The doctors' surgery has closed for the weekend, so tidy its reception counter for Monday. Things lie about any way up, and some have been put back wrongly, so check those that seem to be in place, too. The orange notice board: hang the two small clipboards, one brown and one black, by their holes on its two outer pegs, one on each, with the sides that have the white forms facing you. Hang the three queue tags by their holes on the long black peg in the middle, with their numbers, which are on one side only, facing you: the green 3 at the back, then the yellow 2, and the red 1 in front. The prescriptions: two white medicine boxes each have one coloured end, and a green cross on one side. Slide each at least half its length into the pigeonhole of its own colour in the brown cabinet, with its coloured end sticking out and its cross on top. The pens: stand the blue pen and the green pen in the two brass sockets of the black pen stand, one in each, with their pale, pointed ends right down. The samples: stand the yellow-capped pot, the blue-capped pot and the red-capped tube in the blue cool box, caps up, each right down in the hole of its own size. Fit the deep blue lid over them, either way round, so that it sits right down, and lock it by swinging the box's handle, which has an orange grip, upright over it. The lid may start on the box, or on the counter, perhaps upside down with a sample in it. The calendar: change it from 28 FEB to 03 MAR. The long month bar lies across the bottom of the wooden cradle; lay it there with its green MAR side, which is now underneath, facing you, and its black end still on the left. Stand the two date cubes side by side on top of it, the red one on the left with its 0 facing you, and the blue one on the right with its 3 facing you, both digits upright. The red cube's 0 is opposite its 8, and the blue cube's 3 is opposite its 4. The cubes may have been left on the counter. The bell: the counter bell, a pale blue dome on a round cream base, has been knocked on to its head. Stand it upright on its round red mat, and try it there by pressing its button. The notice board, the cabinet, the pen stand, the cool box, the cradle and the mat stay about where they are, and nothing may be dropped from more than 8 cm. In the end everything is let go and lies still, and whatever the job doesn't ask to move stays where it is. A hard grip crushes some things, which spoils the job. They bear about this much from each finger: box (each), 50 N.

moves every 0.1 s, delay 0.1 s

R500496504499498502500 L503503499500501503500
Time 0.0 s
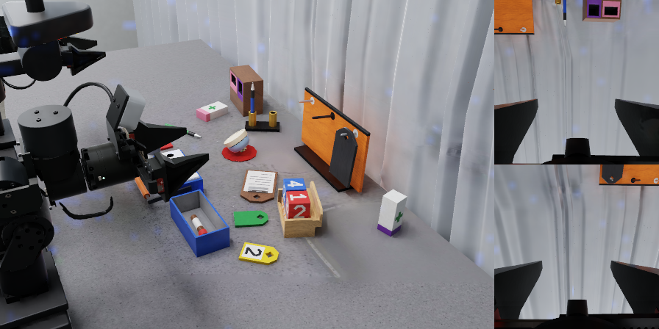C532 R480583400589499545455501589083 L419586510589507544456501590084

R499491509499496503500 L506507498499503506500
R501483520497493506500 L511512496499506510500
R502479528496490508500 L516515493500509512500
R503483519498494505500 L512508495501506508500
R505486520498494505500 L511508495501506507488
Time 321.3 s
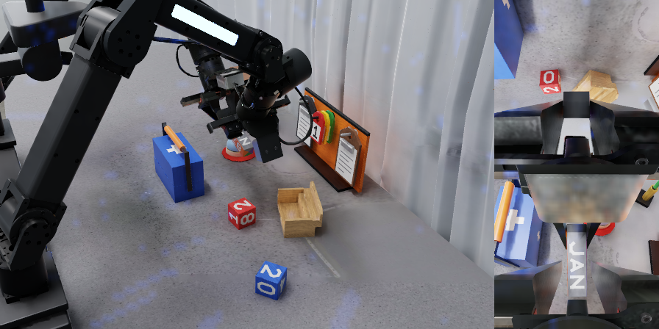C532 R494614468478578558588490547035 L492618473535577447587495550024

R502491488506495490500 L498505501492486515490
R501495493508492487500 L498504501491485516490
R502495497510491484500 L497504501491484516490
R501497499510492484500 L497504501492484516490
R502498501509493486500 L498503502492484516490
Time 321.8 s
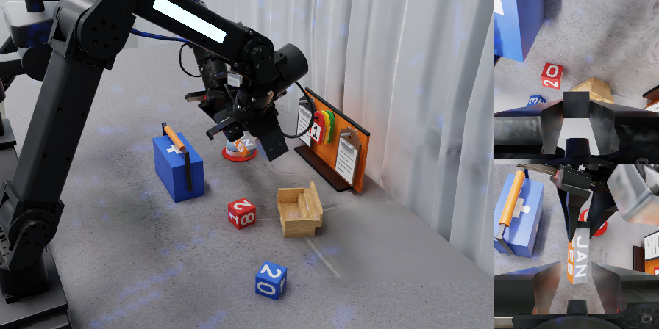C532 R494611464485576564580471553035 L491618473530578445573518566024

R502500504506495490500 L498503502492485517490
R502503506504497494500 L497504502492485517490
R502503505502499497500 L496504501493485517490
R500503504 L497504501493484516490
R500503502 L497503502493484516490
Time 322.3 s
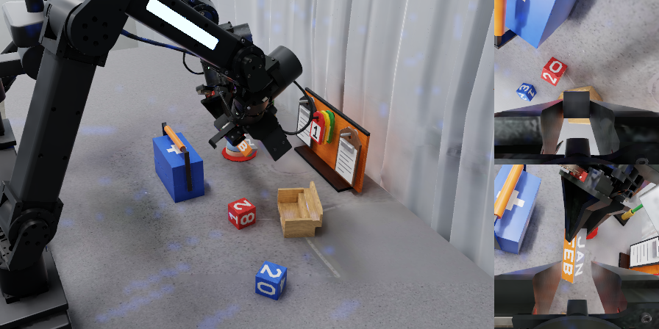C532 R495611465490572568574459554035 L491619474524579443549541577024

R500502501 L497503502493484517490
L497503501493485517490
L497503501493485517490
L497502500491484515490
L498500499490484514490
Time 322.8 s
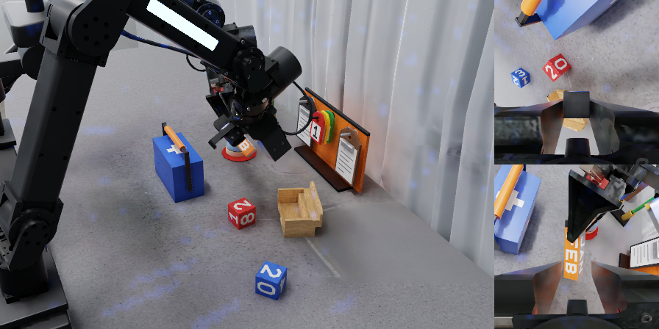C532 R495612466490572569574459554035 L490618474519578440518557580024

L499498498488486512490
L501496499487487511490
L501498499490490508490
L500499499492493505490
L500501500496496503490
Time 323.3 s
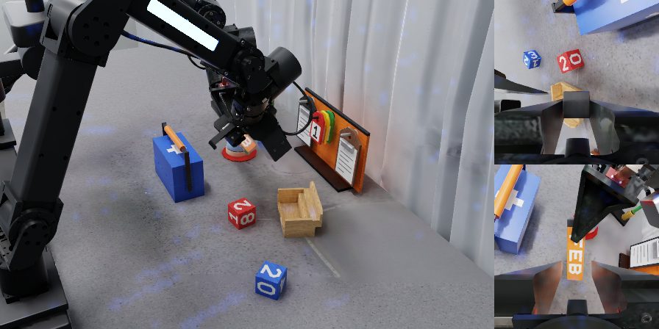C532 R495612466490572568573459554035 L490617473520570432493571570024

hold
hold
hold
hold
hold
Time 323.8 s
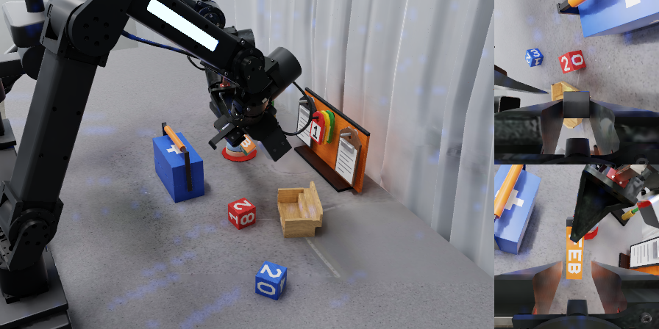C532 R495612466490572568573459554035 L490617473520569430489572568024

hold
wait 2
R498501502499502502505
R497503505499504504505
R497506509499503504500
R498509510
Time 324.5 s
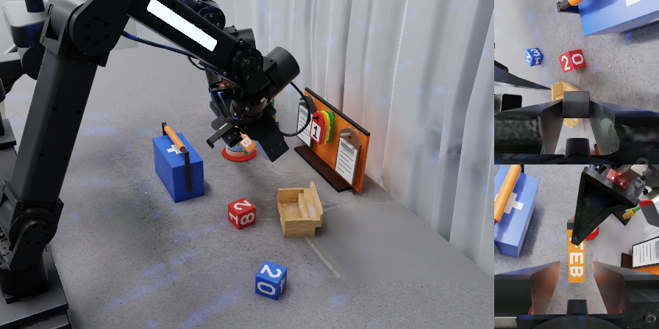C532 R494613467490573568576462553039 L490617473521569430490572568024

R499509510
R501507509
R501504507
R502502505
R501500504501501499474
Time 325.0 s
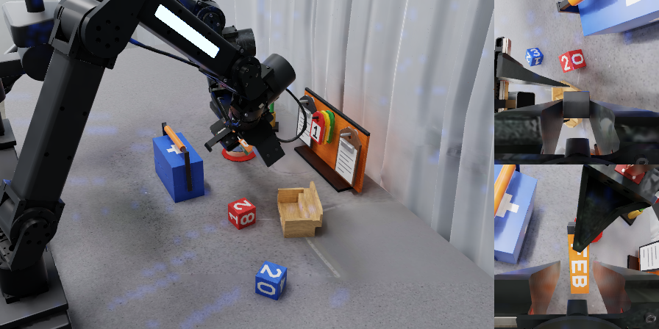C532 R493617470489573567577463552039 L490617473521569430490572568024

R502499502501500499474
R501499501501500500485
R500499500500500500491
R500499500500500500491
R500499500500500500491
L500500500500500500514
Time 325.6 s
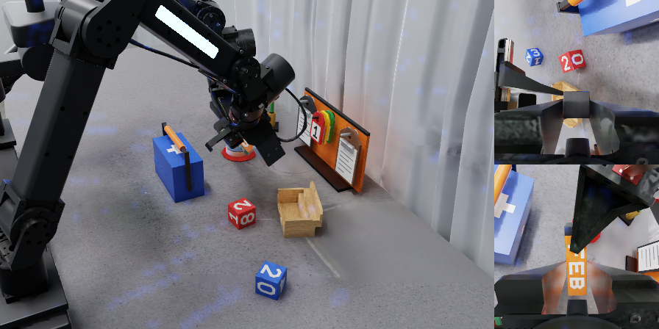C532 R493617471490573568577462552024 L490617473521569430490572568024

L500500500500500500512
L500500500500500500509
L499501501
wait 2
L498498503
L497495506
R504502496497503501490 L494488512
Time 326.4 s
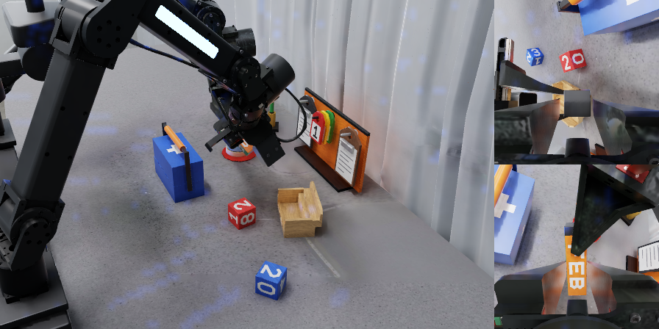C532 R493617471490573568577463552024 L490616473521569430490572568035

R508503492494505501490 L492481519
R513507486489509502490 L485479524500497500500
R516510481486512503490 L478480526500494500500
R513510483488510503490 L482486519500495500500
R511509485489509503490 L482490518501493499500
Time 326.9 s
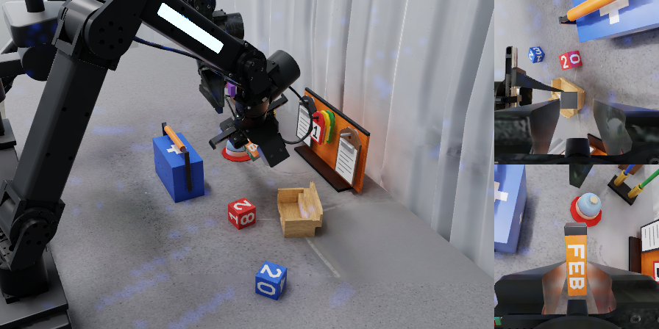C532 R498618467495580559583470547024 L484609483524569431486572568035

R510509485489509503490 L477492519501492500500
R512509483488510503490 L474489524501490500500
R508508487492506502490 L484492518501493499500
R508508487492506502490 L483494517501493500500
R509508487490508503490 L478493518501491500500
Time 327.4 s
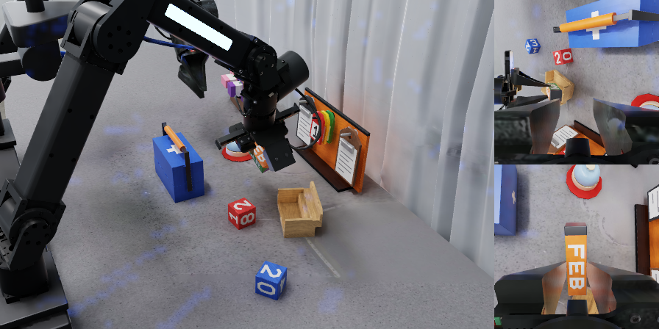C532 R503621461499588548589479541024 L474605492532569435478572566035

R511509484488509503490 L472490524501489500500
R508508486491507502490 L481492520501491500500
R507508485491507502490 L481493518501492500500
R509508485490508503490 L476493519501491501500
R511509484488510503490 L471490525501490501500
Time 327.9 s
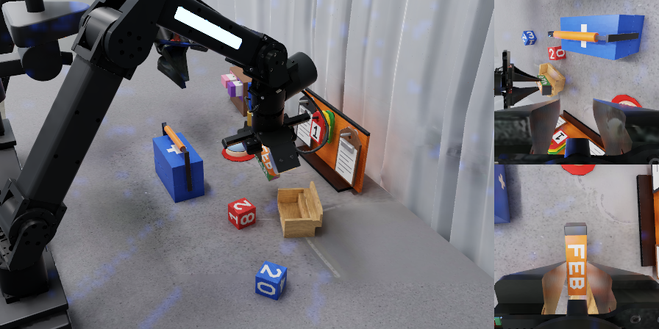C532 R508623457502593536593485533024 L463602500541569440469572562035

R507508485490508503490 L480492519501492500500
R506508485490507503490 L479493516501493501500
R508508484489508503490 L475492518501492501500
R510510481487510503490 L470491524501490501500
R506508484490508503490 L477494517501493500500
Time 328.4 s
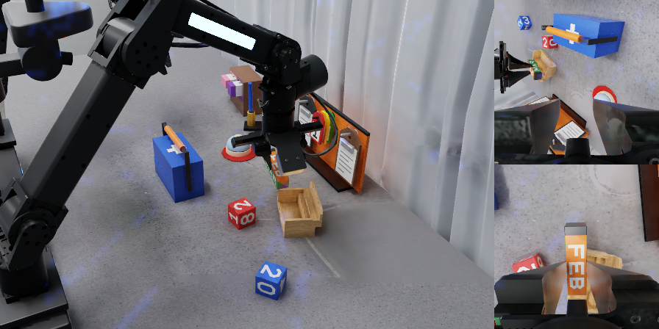C532 R513625452503598522597492523024 L452598511549570448460571557035

R506508485490507503490 L478494515501493501500
R507507485490507503490 L478493515500493501500
R506508484490507503490 L477492517500493501500
R504507485491506503490 L480494513500494500500
R502505489493504502490 L487496506501497500500
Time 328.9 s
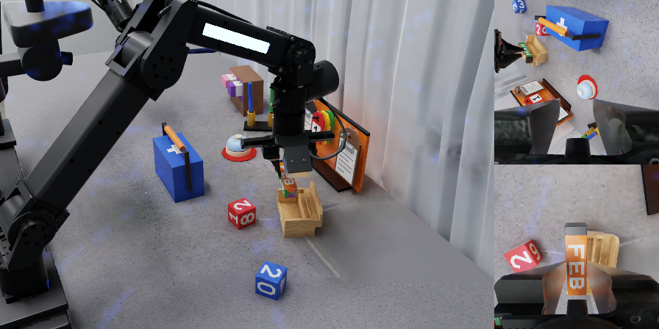C532 R517627447502600510599497513024 L442595520555570455453571552035

R500505490494504502490 L490496504500498500500
R500505490494504502490 L490496505500497500500
R501505490495504502490 L490496504
R501505491495503502490 L493496503500498500500
R500507493496501501490 L496498500
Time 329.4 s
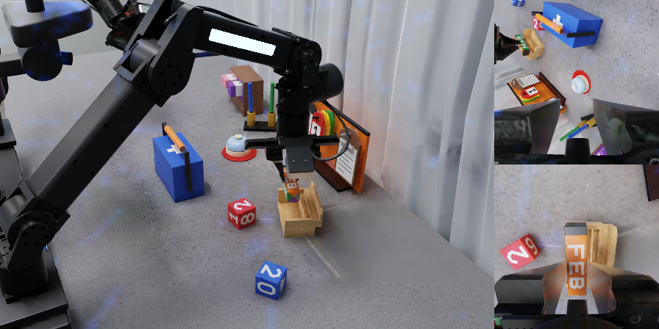C532 R518628445501600504600499508024 L438594523557570458450571550035

R499510493497500501490 L498498499
R499510494 L499498498
R499509495 L499498499
R499510494 L499498499
R499509495 L499498499
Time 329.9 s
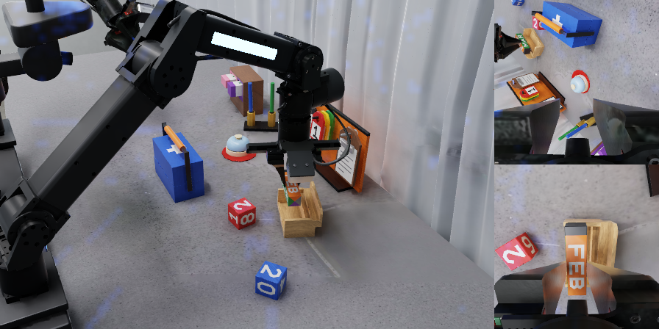C532 R519630444501600503600499507024 L437594523558570458450571550035

R499506495 L499498499
R499504496
R499504496
R499504496
R498504496
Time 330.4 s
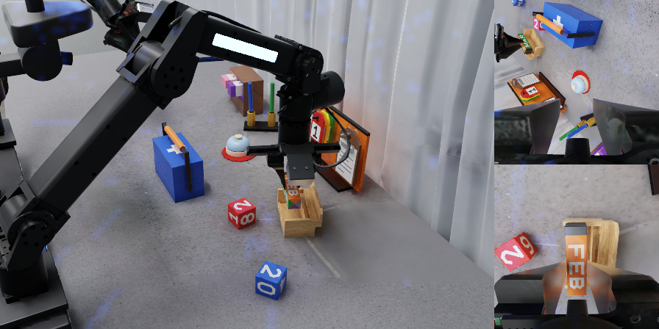C532 R519631443501600502600499507024 L437593523558570458450571550035

R499502496
R499501497
R499501498
hold
hold
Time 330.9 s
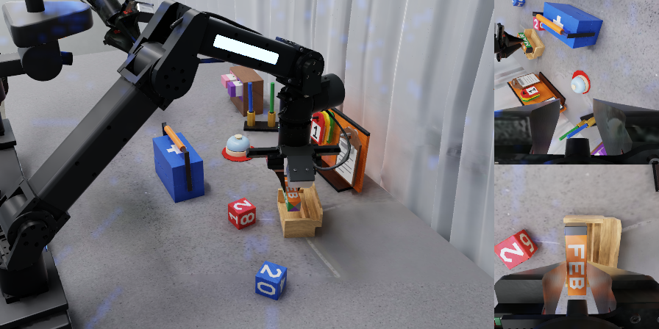C532 R519632442500600501600500507024 L437593523558570458450571550035

hold
R500501500
R501503499
R501504499
R501505499
R501507500
R501508500
R501507501
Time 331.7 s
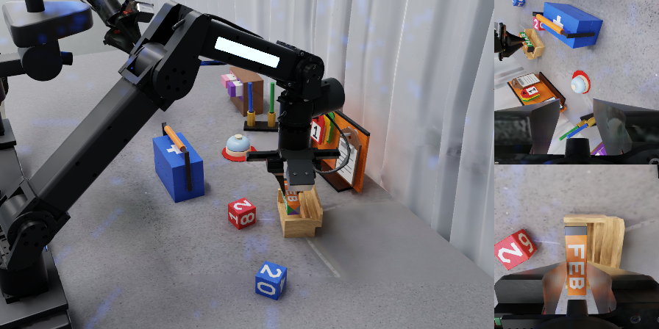C532 R519634442500600501600500507024 L437593523558570458450571550035

R502507501
R502509501
R502510501
R501510501
R501507502
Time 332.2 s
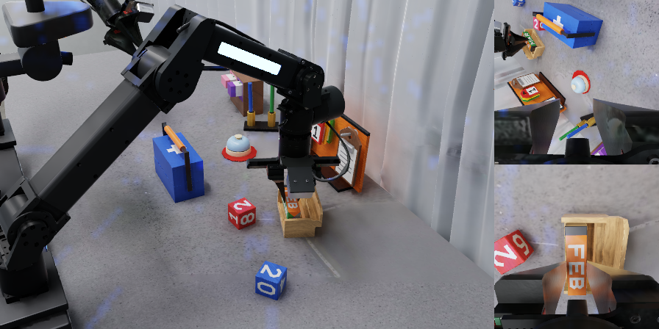C532 R519638441500600500600500507024 L437593523558570458450571550035

R501507502
R500507501
R500508501
R500507501
R501508501
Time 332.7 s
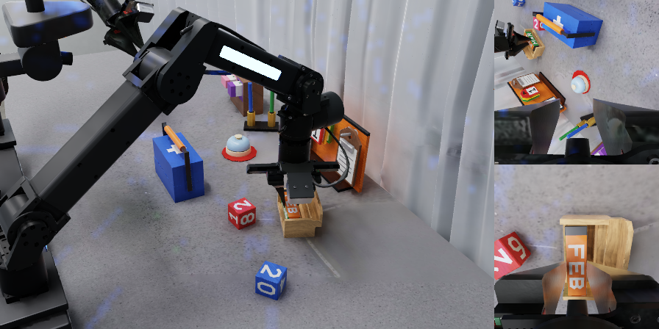C532 R519641441500600500600500507024 L437593523558570458450571550035

R501508502
R501507502
R500504501
hold
hold
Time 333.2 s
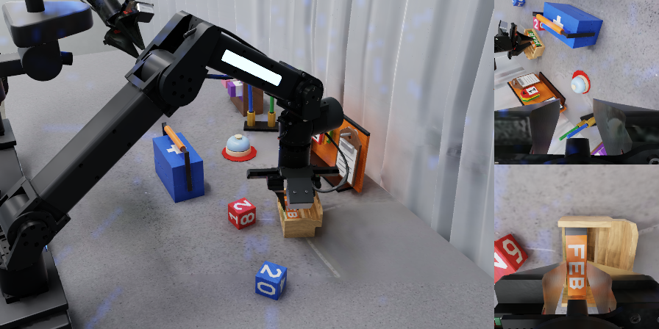C532 R519643442500600500600500507024 L437593523558570458450571550035

hold
hold
hold
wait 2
R500501501500501500514
R500501501500501500508
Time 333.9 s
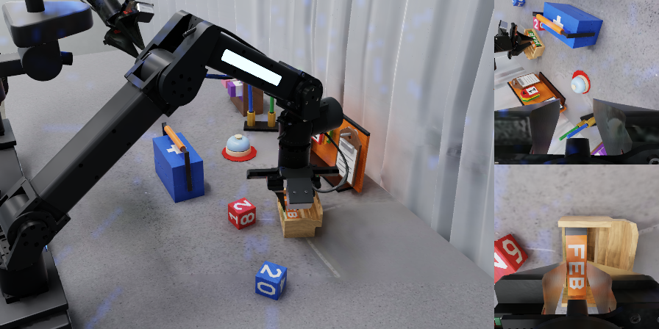C532 R519643442500600501600500507025 L437593523558570458450571550035

hold
hold
hold
hold
hold
R500498500
